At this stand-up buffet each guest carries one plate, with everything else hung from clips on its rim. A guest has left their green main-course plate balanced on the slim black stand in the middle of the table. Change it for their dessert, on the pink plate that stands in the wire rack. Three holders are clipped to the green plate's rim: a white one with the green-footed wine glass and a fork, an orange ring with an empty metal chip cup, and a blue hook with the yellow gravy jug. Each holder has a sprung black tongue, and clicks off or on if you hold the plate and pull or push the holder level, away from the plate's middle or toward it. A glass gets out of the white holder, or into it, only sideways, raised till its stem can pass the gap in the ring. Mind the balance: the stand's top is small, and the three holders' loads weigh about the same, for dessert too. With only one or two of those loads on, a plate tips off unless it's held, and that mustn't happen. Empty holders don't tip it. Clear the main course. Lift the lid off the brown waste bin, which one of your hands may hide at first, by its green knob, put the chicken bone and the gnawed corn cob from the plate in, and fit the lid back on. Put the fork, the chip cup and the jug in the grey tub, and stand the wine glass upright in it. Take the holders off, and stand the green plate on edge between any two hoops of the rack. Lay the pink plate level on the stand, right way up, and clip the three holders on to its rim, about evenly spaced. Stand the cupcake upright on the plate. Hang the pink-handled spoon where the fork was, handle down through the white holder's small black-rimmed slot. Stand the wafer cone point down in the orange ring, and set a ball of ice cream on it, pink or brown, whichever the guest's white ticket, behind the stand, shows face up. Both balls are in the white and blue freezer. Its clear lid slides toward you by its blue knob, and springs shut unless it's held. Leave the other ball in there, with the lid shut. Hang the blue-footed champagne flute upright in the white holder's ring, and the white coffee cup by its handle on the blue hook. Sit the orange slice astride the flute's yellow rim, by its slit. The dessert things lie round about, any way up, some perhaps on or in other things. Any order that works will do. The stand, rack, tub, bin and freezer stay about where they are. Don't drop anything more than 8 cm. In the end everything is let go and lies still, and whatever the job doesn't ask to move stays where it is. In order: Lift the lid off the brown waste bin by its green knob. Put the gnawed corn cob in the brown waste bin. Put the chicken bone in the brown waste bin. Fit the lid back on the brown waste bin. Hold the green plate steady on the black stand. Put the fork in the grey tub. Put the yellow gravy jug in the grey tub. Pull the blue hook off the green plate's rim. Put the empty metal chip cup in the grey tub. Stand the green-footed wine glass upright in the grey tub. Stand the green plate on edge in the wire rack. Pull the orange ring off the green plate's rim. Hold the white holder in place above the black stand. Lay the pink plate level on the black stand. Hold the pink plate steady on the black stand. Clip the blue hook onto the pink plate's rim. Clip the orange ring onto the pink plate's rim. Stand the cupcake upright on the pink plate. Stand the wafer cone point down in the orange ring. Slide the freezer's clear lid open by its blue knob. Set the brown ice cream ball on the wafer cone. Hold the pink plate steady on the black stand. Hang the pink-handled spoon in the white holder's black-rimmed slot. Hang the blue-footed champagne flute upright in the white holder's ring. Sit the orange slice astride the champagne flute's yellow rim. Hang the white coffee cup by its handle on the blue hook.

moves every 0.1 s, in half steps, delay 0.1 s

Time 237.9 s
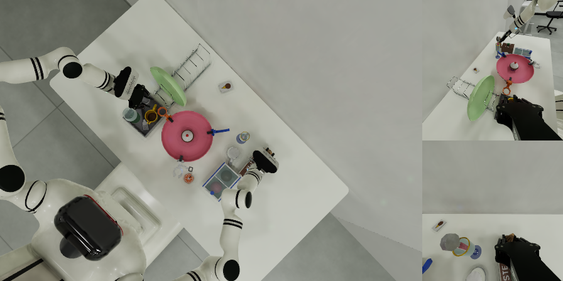C586 R564818258544577546573499431024e514737171 L449792302552584483465503406021e363697299

R513454493
R507476496
R506490497
R503498497
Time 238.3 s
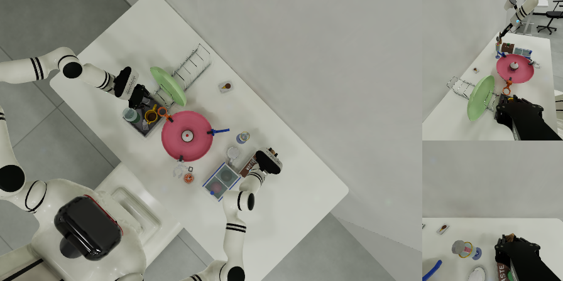C586 R565810257545577546572499431024e517733169 L449792302552584483465503406021e363697299

R504498499
R504500499
R504500499
hold
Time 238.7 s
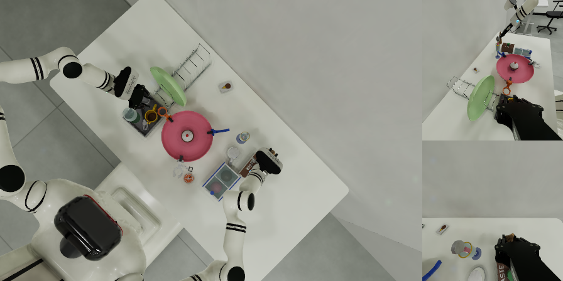C586 R565810257545577545572499431024e517733169 L449792302552584483465503406021e363697299

hold
hold
R486486497506504506490 L500498492499500496535
R472474494510508513490 L500498483496500493535
R458466489513512516490 L499498476490500490523
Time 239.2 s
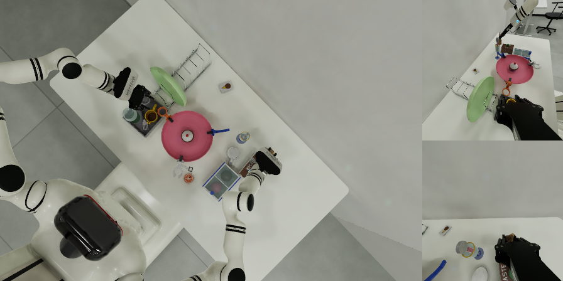C586 R562808257543577547571503430024e517733167 L449792300553583483465503407042e361698298

R450460487516516518490 L499496473489500486506
R459468490513512516490 L497500475489500489500
R462470487513512516490 L496500473489500489500
R450464487516516518490 L500496472487500487500
